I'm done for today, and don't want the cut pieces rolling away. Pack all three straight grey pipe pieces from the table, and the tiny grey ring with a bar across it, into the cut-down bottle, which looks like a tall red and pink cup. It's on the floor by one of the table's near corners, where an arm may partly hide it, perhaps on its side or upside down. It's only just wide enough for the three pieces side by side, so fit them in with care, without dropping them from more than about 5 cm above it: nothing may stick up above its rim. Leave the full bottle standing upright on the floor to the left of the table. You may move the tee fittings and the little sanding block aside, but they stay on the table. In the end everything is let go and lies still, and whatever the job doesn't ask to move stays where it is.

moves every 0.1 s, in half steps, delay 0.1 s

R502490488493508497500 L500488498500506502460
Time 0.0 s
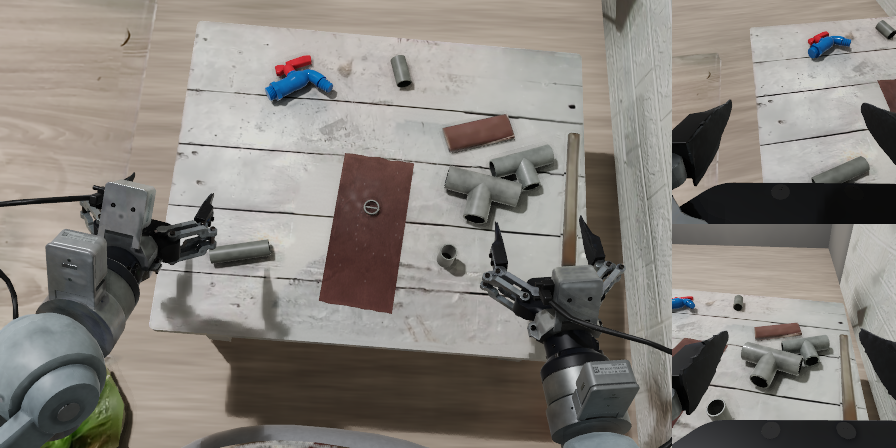C572 R561707321494528596600500506092e572680157 L459709331520560578597500475092e376665210

R506478475489516496500 L499478496502512502460
R503484455490518498500 L499478492503518504460e442408529
R509506438490518500500e497456454 L498488490503522504469e437390536
R511522429488518502500e507448452 L497490490503522506481
R510532434488514502500 L494500489501520504490
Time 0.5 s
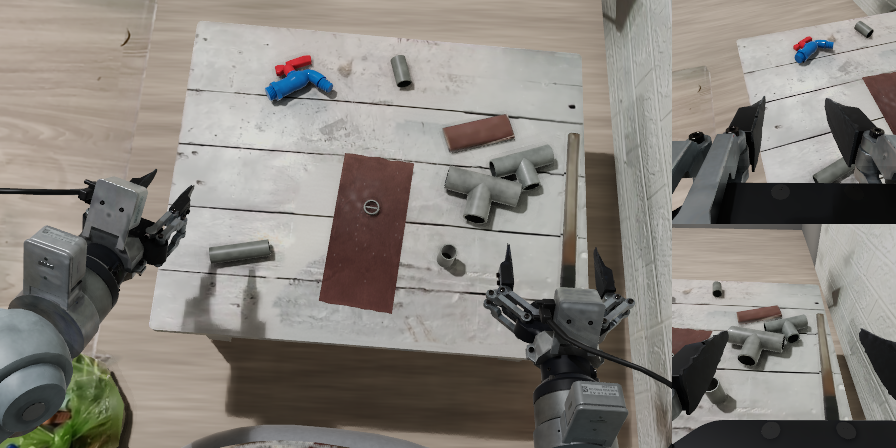C572 R565707309511538592599497490092e568675150 L459705329531559575592503460037e367649214

R513538439488514502500 L495502491501520504500
R517544441488516502500e501460469 L493504491501522504500e479430511
R508528460494510503500e522472485 L493502493501514504500e487454506
R506536463494508503500 L491508493501512504500
R515550455490512503500 L498510488500518502500
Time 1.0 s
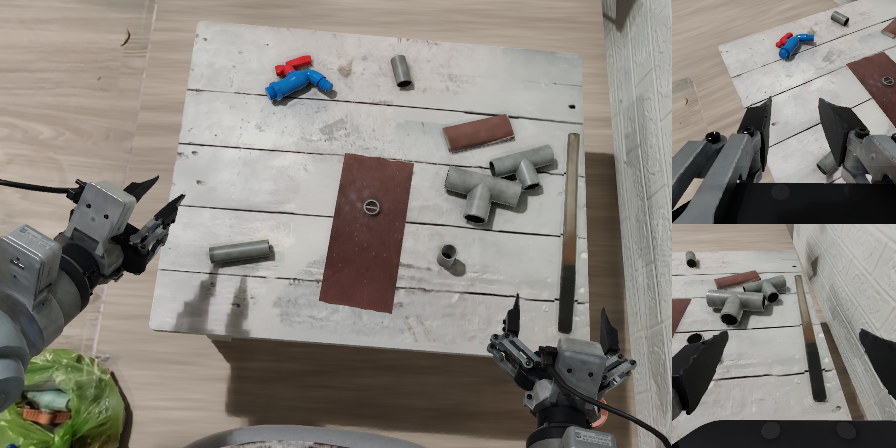C572 R568715297520544588598498479092e569666143 L459705327541559569584505446035e362635216

R518560447488514504500e504476483 L492512489501520504500
R513540464492510503500e521482493 L491508495501512504500
R509544466492508503500 L493510495500514502500
R517552463492510503500 L498514488500520502500
R521566452488514504500 L490520489499520504500
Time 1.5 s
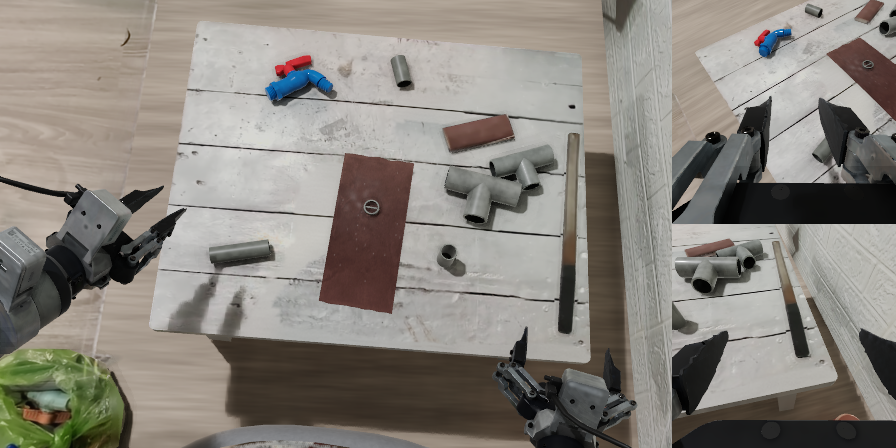C572 R572727288527550582595499470092e570662141 L459707324551559562573507432035e362632214

R515544467492510503500e514494500 L493514493498512502500
R516544471492510503500e523498505 L495516495500512502500
R518554469490510503500 L498522490500520502500
R521566462489514506500 L494528489499522504500
R516544473492510503500 L491520495498512502500
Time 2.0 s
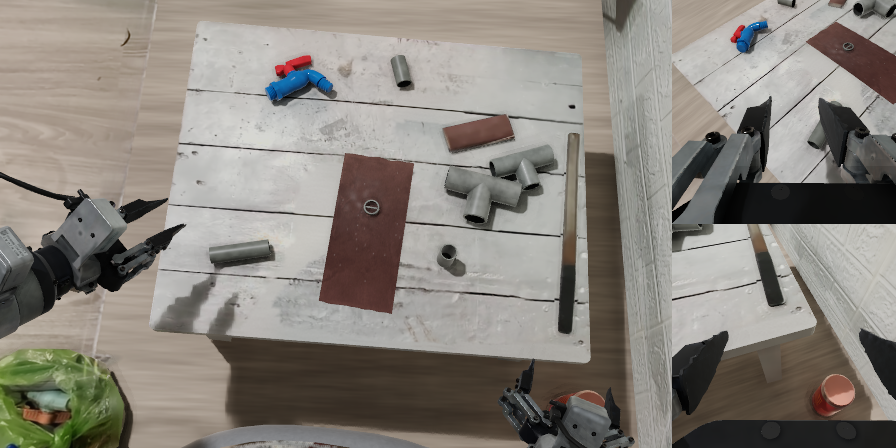C572 R577740279533558575591500459092e570662141 L459712321560561552561508421035e361629217

R517546477492510503500e513508508 L495520495498512502500
R522556474491514505500e518514513 L500528490498518502500
R520568471489514506500 L498532490498522502500
R513544480495510505500 L495522497498514502500
R515546481493512505500 L494524499498514502500
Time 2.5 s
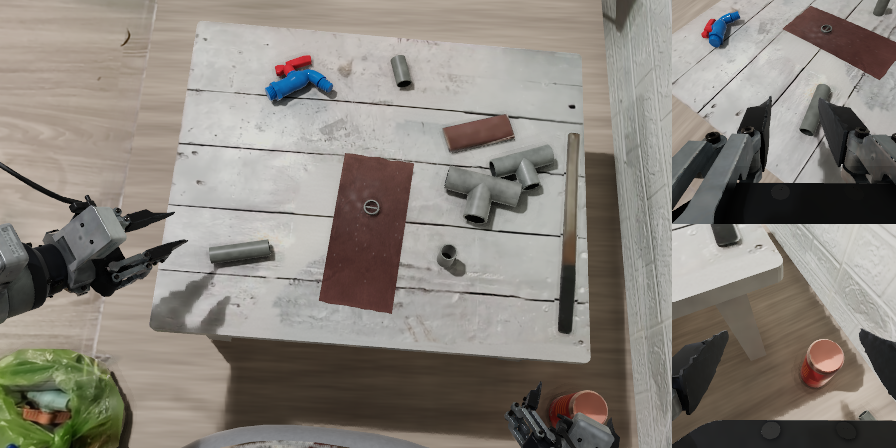C572 R581752273537564567587501450092e569665143 L459717319566562543550507414035e361622228

R521560481489516508500e509524519 L501528494498520500500
R525570478487518508500e512530524 L497536494496522503500
R514542488492508503500 L493526497496512503500
R512544488491510505500 L495530495496514503500
R514552488489516508500 L501530494496518499500
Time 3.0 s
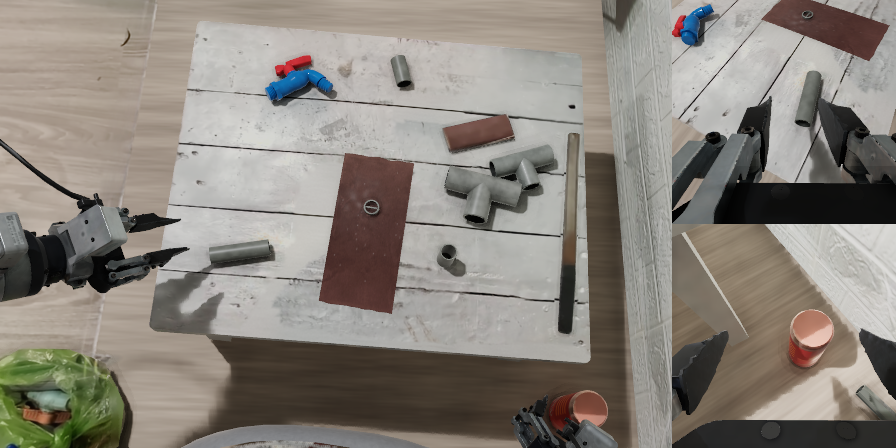C572 R584764269540571557581502441092e569670146 L460722318571562532537506407035e363611246

R517550491489516508500e510530529 L500530498496518501500
R513540492491512505500e524522525 L496526499498512502500
R512530498492508503500 L500518498498512500500
R506528499493510505500 L502514498498512498500
R506524501493510505500 L500514502498510500500
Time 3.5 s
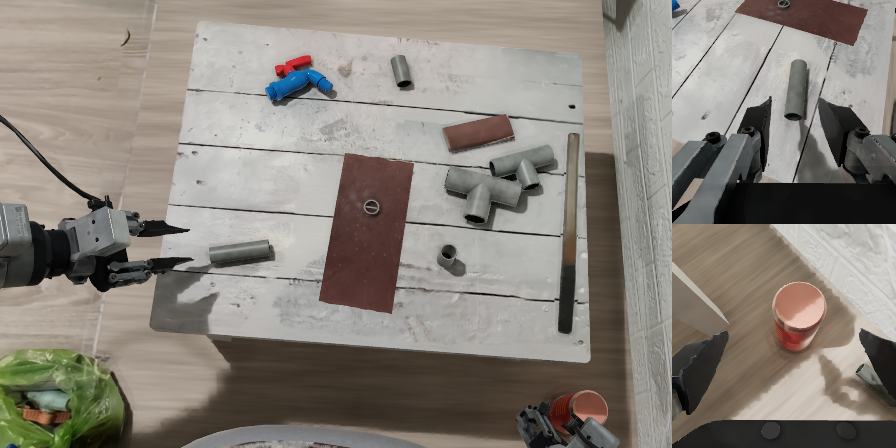C572 R587774267542578546573501432092e570676151 L461727316576562521524503403035e368607261

R506518501495508505500e519514519 L498512502498508500500
R506516499496506503500e529508518 L500508502498508500500
R506514501496504503500 L500510502498508500500
R502518500495504505500 L502508502500508498500
R506514499494506503500 L500508500500506498500
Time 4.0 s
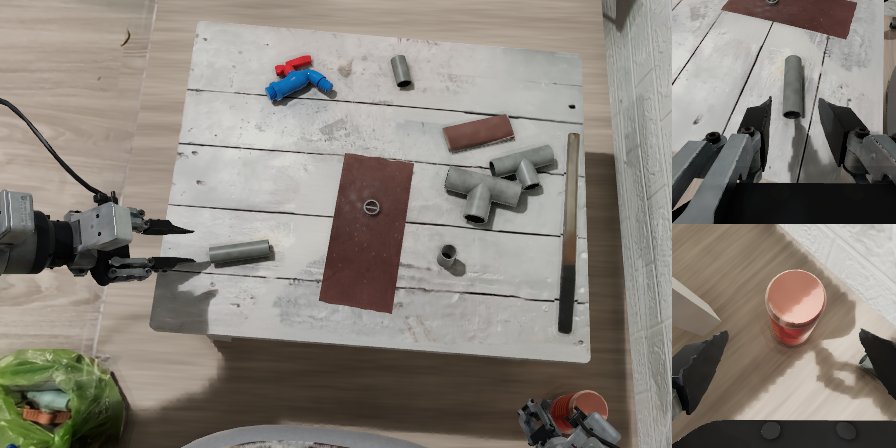C572 R588779267541582540569501428092e572679155 L461729317578562513515502401035e371607268

R504508499 L498508500
R500504500e513502506 L500504500
Re517498504
hold
hold
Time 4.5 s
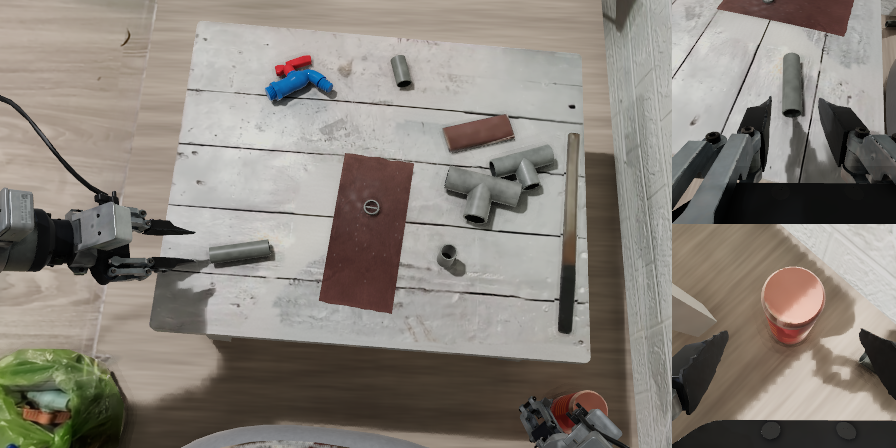C572 R589780267541583538567500426092e573681158 L461730317578562512514501401035e372608269

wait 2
R511518508502502498500
R521532517
R516526512
R514522510500502500500
R514522512502504500500e517510520
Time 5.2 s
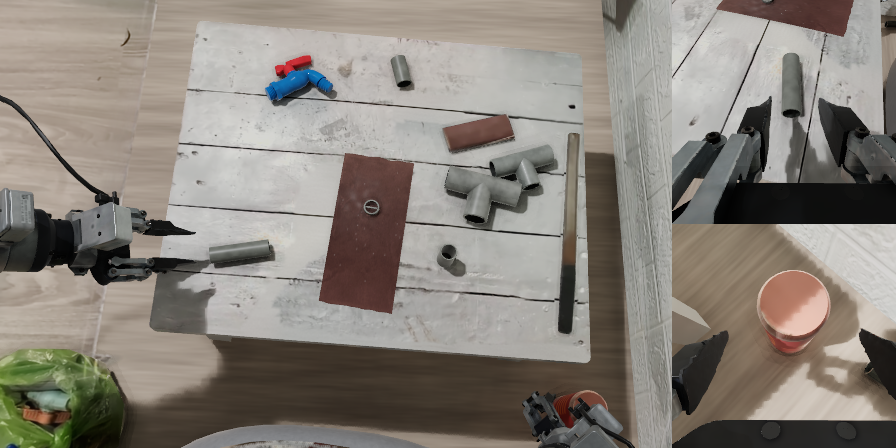C572 R592785270542582538567500426092e573683161 L461730316578562512514501401035e372608269

R516522512e519510521
R511520506
R507516507
R507512507500500498500
R507512507
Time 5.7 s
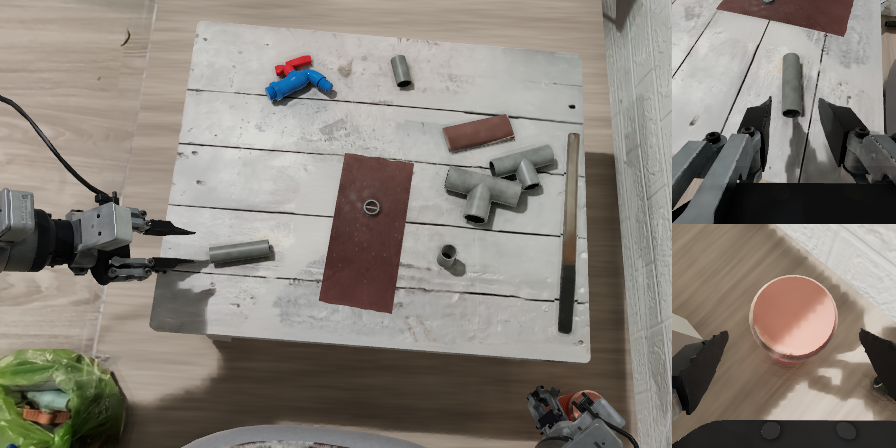C572 R595789272544582538565500424092e575685164 L461730316578562512514501401035e372608269

R507512505502502500500
R505512505
R505508503e514502510
R502504502e515500508
hold
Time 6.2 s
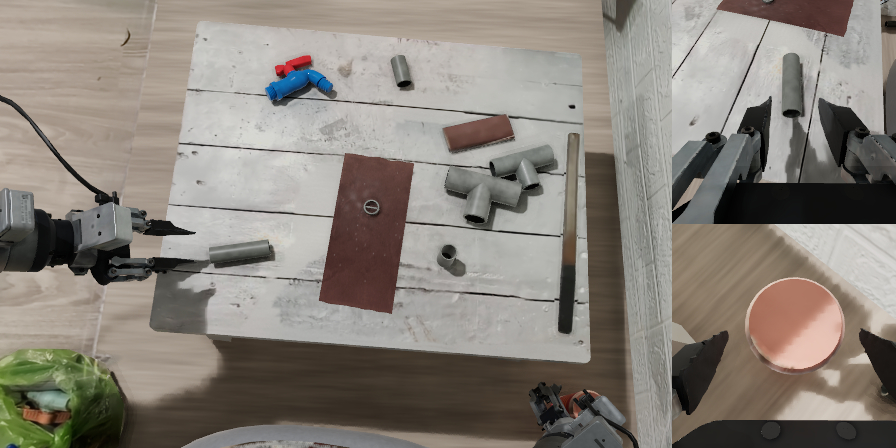C572 R596791273544581538565501424092e576686166 L461730316578562512514501401035e372608269

hold
hold
hold
R500500500500500498460 L502494498495496497540
R500500500500500498460 L501488496493492493540
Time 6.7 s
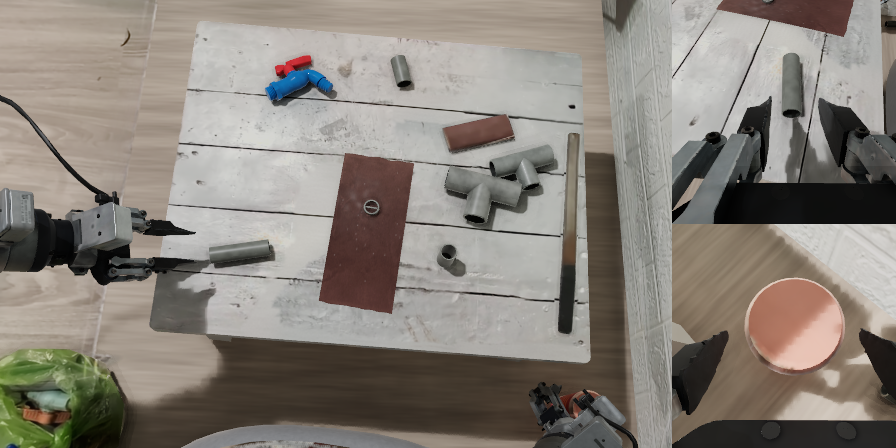C572 R596792273544581538565500424085e577686166 L461730317578561512516500401043e372608269

R500498502500500500460 L504484489492492489540
R500498502500500500460 L508482485490492487522
R500498502500500500460 L512480476488490486511
R500498502500500500460 L516478471487488484500e480514465
R500498500500500500460 L527474464485492482500e483514466
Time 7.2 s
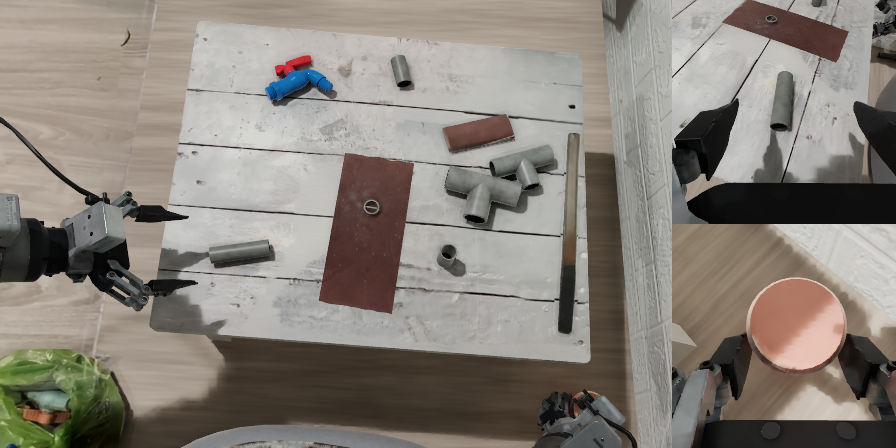C572 R596792273544581538565500424056e577686166 L463726314583554515523491403084e370609265

L535470462483494482500
R497474496505500503490 L543464465483494482500
R495450493507500509490e519468469 L545464465483494482500
R486434486517500518490 L550464468483496484500
R479430485524502523490 L550464470484498486500
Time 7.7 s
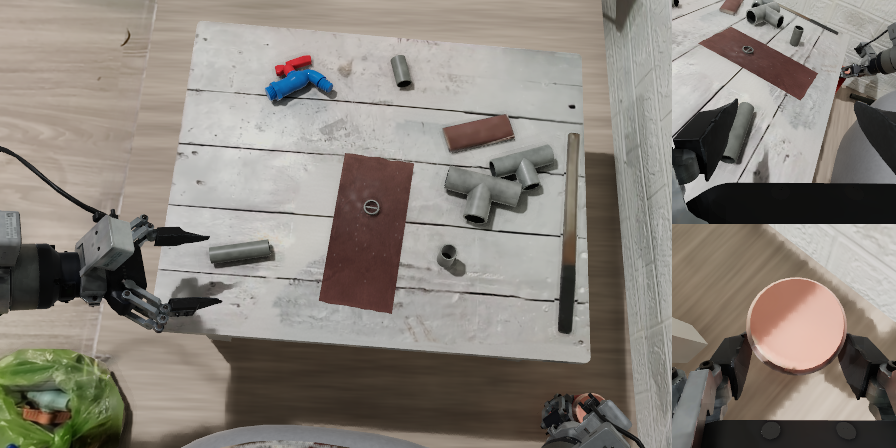C572 R594784272539581543564510424056e579680160 L473717306590542514527471408084e367612261

R487454480517502516490 L537474478490500489500
R485454480514500514490 L536474482490502489500
R474446476519500519490 L544470485488502490500
R478452475517500518490 L540474486491502491500
R476454473515500518490 L540474486489502492500
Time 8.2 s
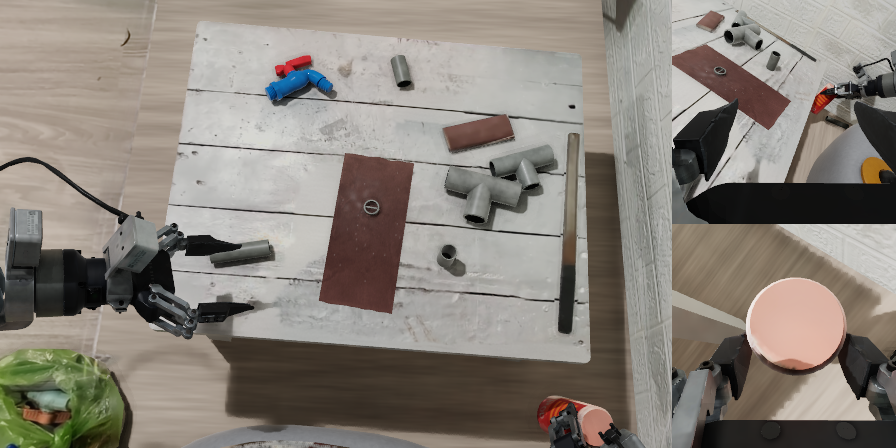C572 R589772267527579555560530426056e582667148 L483710303593535511525461411084e369612263

R470446474519500519490 L545472487486502490500
R472454474517500516490 L541472488490502489500
R469454472515500518490 L541474488489502492500
R464446475517500522490 L545470491487502492500
R470452476517500518490 L543470491491504491500
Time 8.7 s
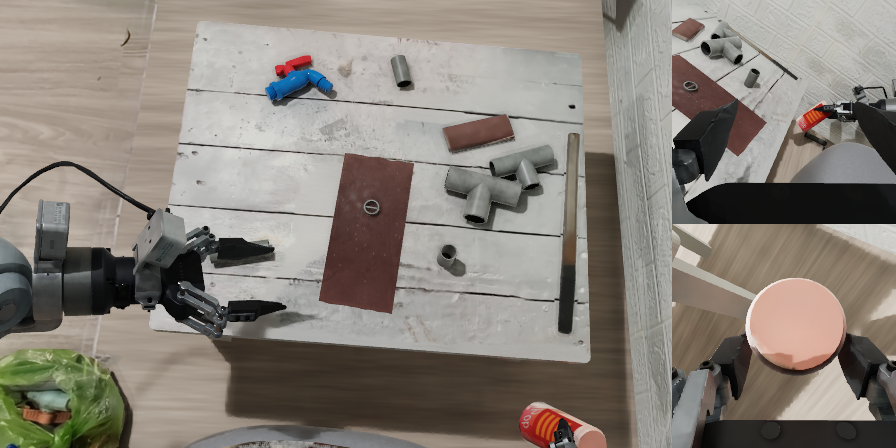C572 R580758261512572568552554434056e581650138 L494703301596528507521449416084e372612269

R469452481517500518490 L541474492489504492500
R463446481517500520490 L546472495486504490500
R469454482515500516490 L542474496489504492500
R470452488515500518490 L540478496487504492500
R465444493519498521490 L544474495484504490500
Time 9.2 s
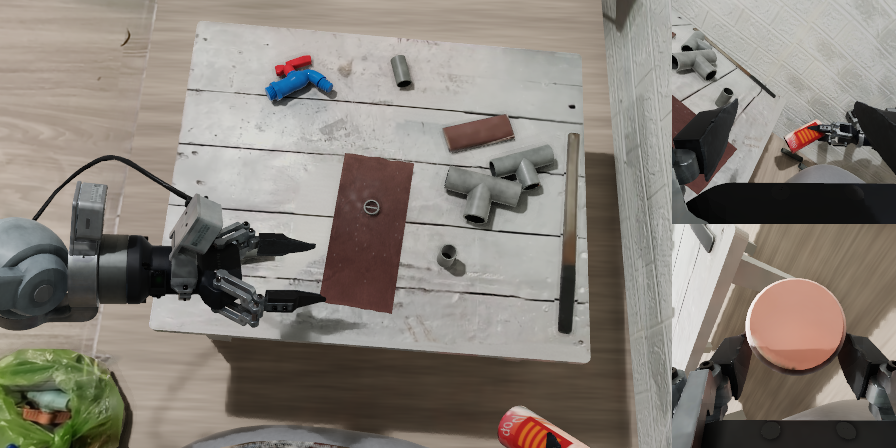C572 R571746258501562579542571443056e579637133 L504696301598521502515439422084e376612276

R469452495517498518490e486466488 L536478497489504492500
R471456496515500518490e484474490 L532482499489504494500
R466444505518500524490 L537482502485506492500
R473452506515498518490 L533482501487506492500
R474452512515498518490 L524488500487504494500
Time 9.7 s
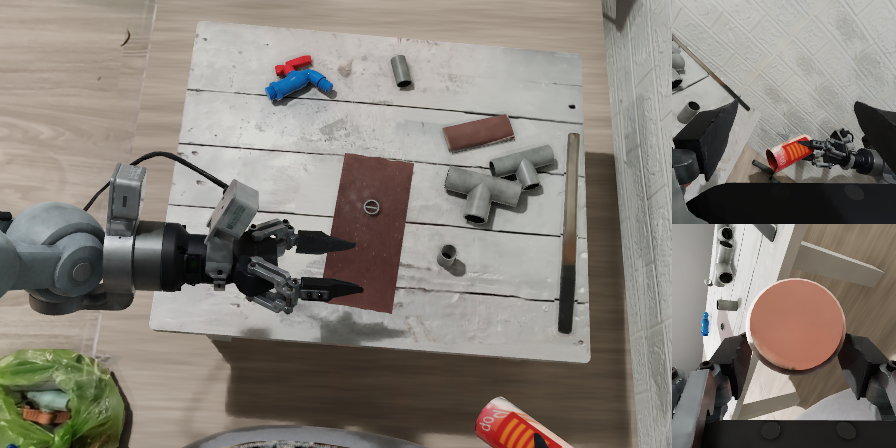C572 R563733259490548587528585456056e578631131 L514691301599513496507429430084e382614283

R470444519517498522490 L524490500485504494500
R474452518515498518490 L522490501487506494500
R475454524515498518490 L520494499487506494500
R473446533519498521490 L518496499485504492500
R475450532517498520490 L516496498487504494500
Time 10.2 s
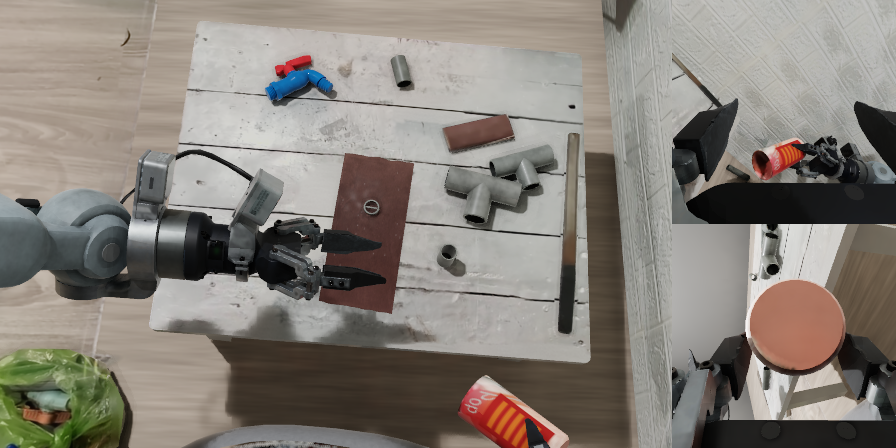C572 R556719265482531593512595471056e579631132 L520688301599506491500420440084e386617288

R477454534515498520490 L506498501494504499500
R474448542517498522490e495534505
R478454542517498520490e493536505
R480456543517500522490
R479456548518498524490
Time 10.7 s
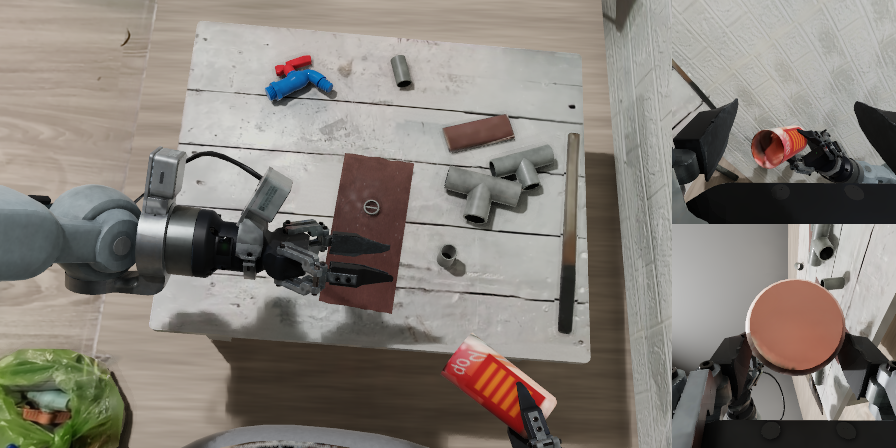C572 R551709273476516596497598483056e579638133 L520689301599506489498418442084e387618289

R480462541515498520490
R480464543515498520490
R479466546516498524490
R482472541515498520490
R482482531513500516490
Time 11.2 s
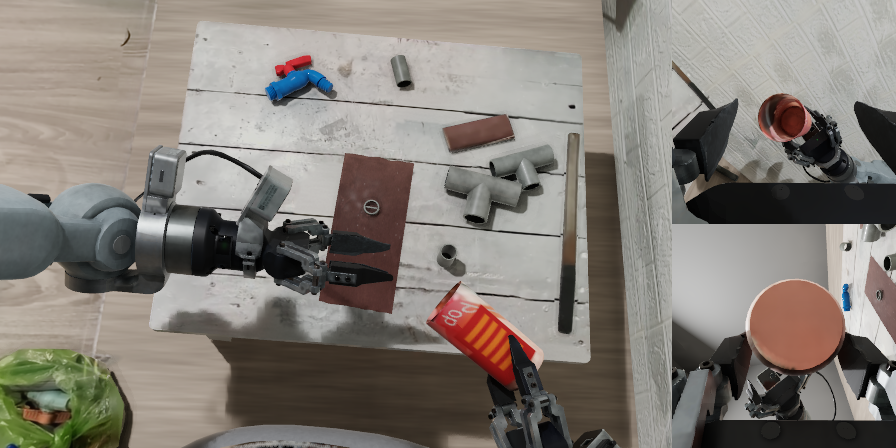C572 R546698285473496596476597498056e578652138 L520688301599506489498419442084e387618289

R482486527513500516490
R483490523511498517490
R489494518508498513490
R490496514505500509490
R493498507503500506490
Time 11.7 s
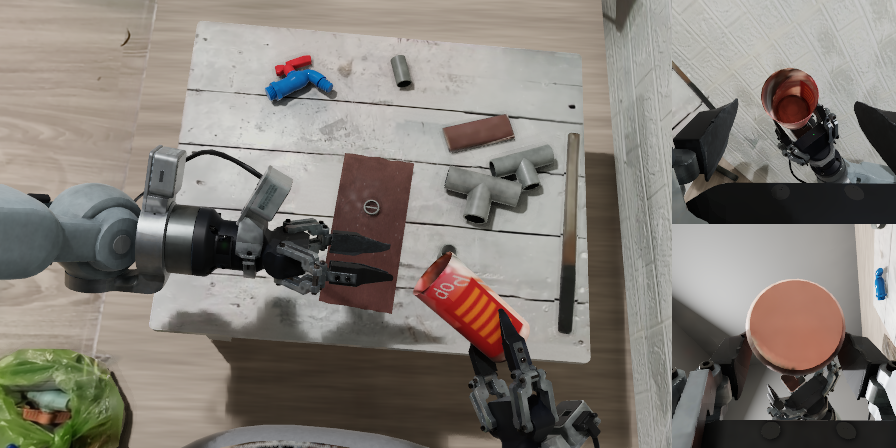C572 R543695291474485595465594506056e577661142 L520688301599506489498419442084e387618289

R493498505503500508490
R491498505505500509490
R487500506505500509490
R487500508505500509490
R491500505505500507490
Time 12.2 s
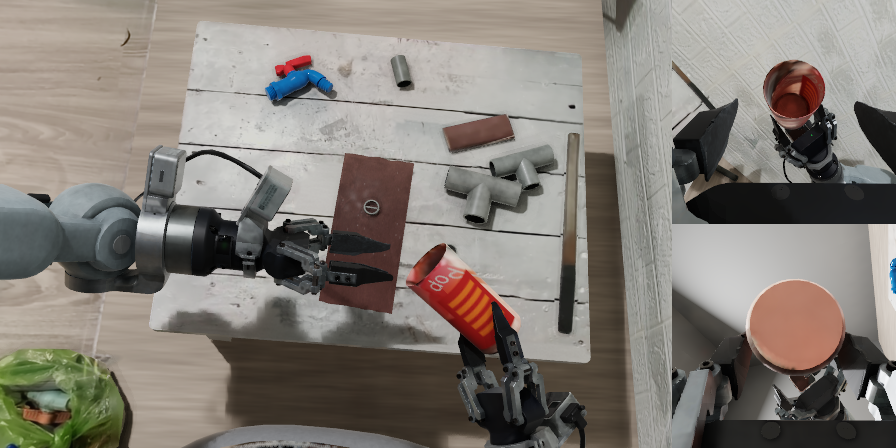C572 R540695293475479594459591510056e575665144 L520688301599506489498419442084e387618289

R496502501
R498504498
hold
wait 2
L521506489
L537512480
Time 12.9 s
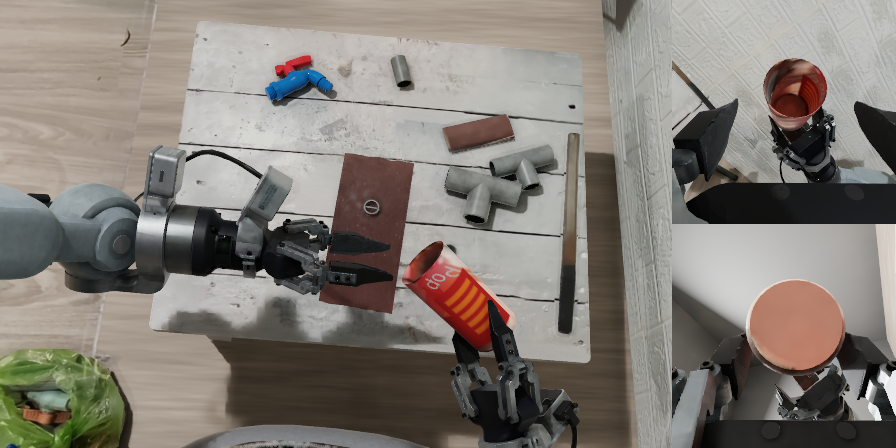C572 R540695293475477594458590511056e574667145 L521688301599506489498419442084e388618290

L531510477
L528506486
L529506492
L531504489
L523504490
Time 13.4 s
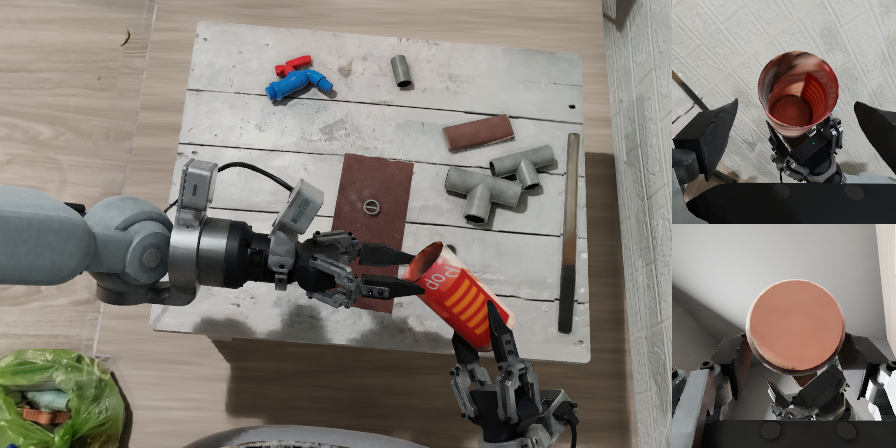C572 R540695293475477594458590511056e574667145 L529690297599506489498419442084e393621294

L519502493
L517502493
L517502493
L516502496e521498515
L516502496e523498517
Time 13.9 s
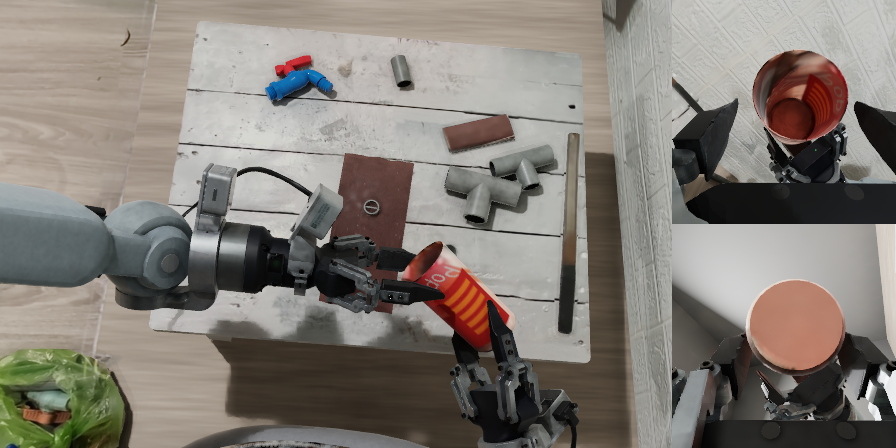C572 R540695293475477594458590511056e574667145 L534691297599506489498419442084e396622296

L512502496
L504502499
hold
hold
hold
L500502500500498500460
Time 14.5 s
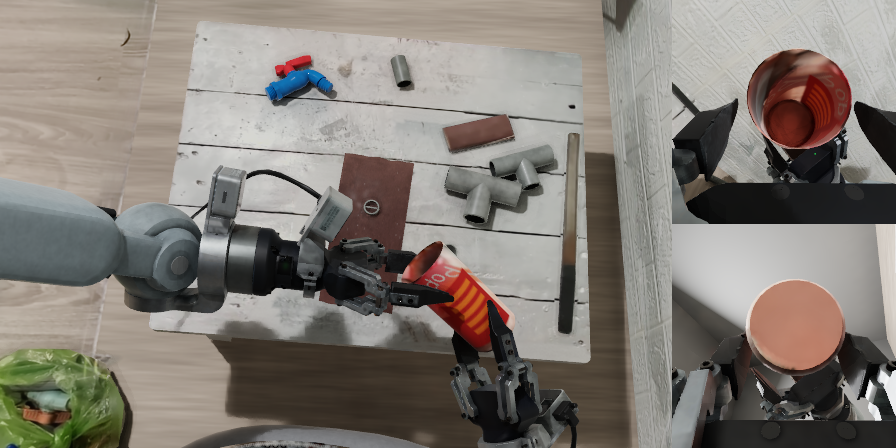C572 R540695293475477594458590511056e574667145 L535691296599505489498419442084e398621298

L500502500500498500460
L500502498498500498460
L500502498498500500460
L500500498500500500460
L500500498500500500460
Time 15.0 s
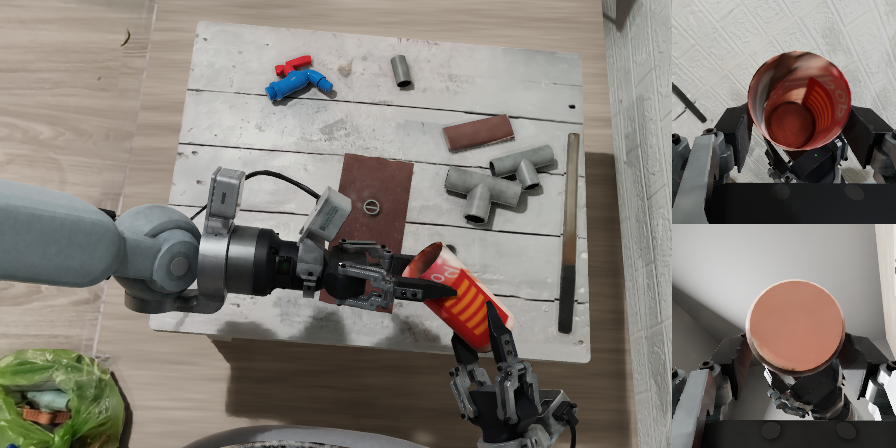C572 R539695293475477594458590511056e574667145 L535691296599505489498419442058e398622298

hold
hold
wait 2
R500498502500500500530
R500498502500500500530
R500500500500500500527
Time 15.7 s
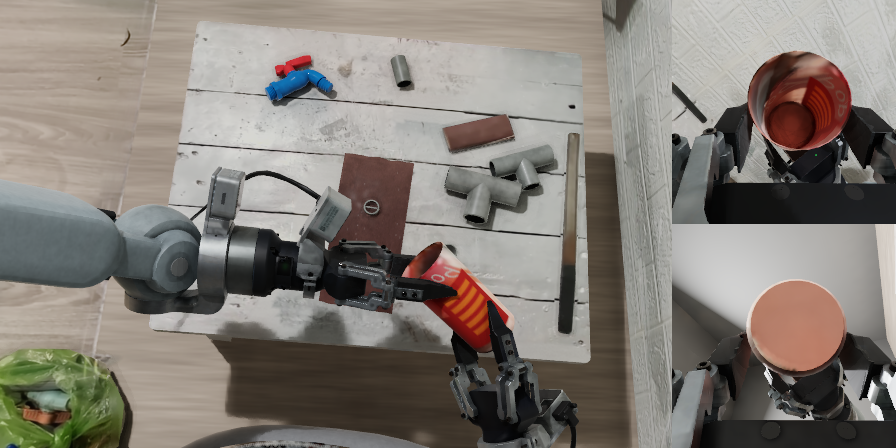C572 R539695293475477594458590511066e574667145 L535691296599505489498418442058e398622298

R502504500498500500511
R502504500
hold
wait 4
R505504481 L481488519
R511508464502498500500 L461478536
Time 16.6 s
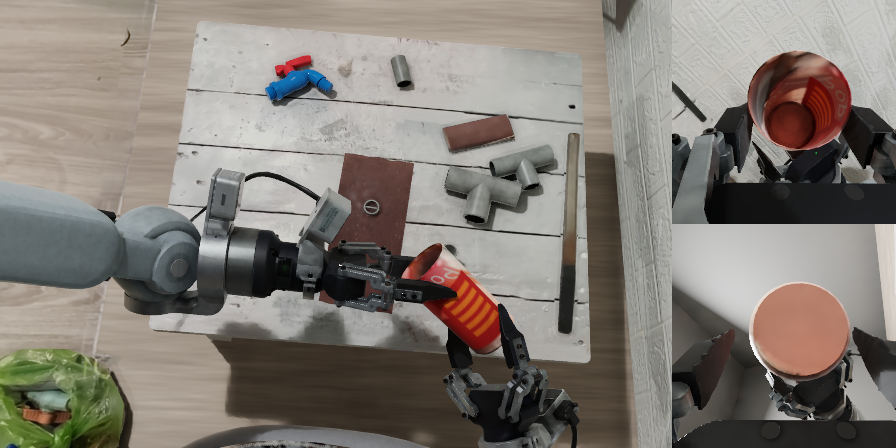C572 R540695292475477594457590511085e574666145 L534690296599505489498418442058e397621297

R515512463502498498500 L452488558500496502490
R518512473503502495500 L455500564501494504490
R519508477503502493500 L458506567501492506490
R514510486 L473504547501494504490
R518506487503504495500 L470514541505496509490
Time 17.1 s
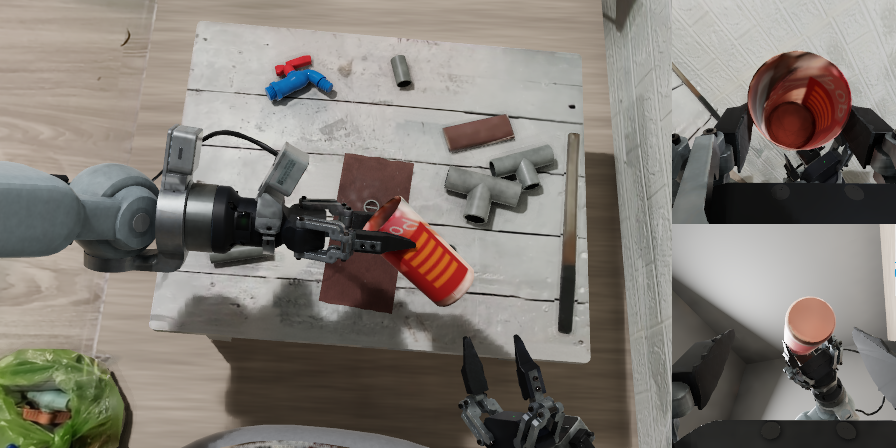C572 R544696285475475594460591513085e576662142 L524688310599507493502418442058e392616293

R522502486505506495500 L461526546509498517490
R528504486505508493500 L453530562511496521490
R519504491503506495500 L470518541506496513490
R520494499501508494500 L467522537510500515490
R525484504503512493500 L460532541515502520490
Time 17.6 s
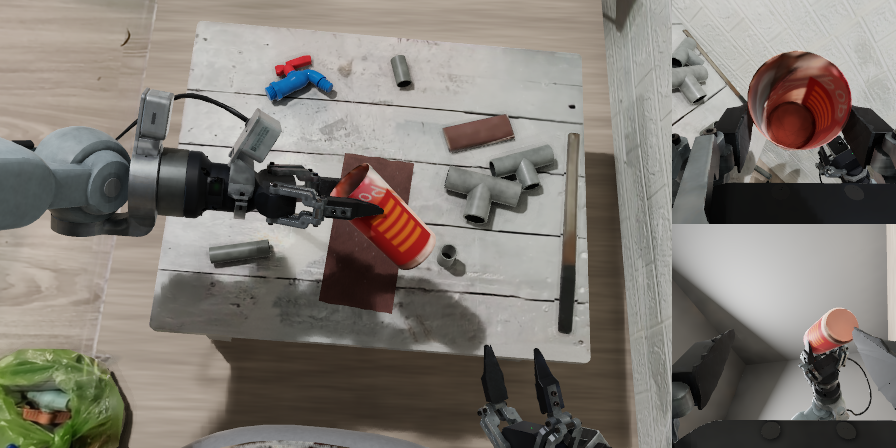C572 R550696283479473594465592519085e576660141 L515694319598520494512424437058e390611291

R525478506505510493500 L459532551515500522490
R532468497503506495500 L458534545518504524490
R541458490 L454538545520506525490
R529468492502502498500 L467526537515502518490
R528466484 L467526535517504520490
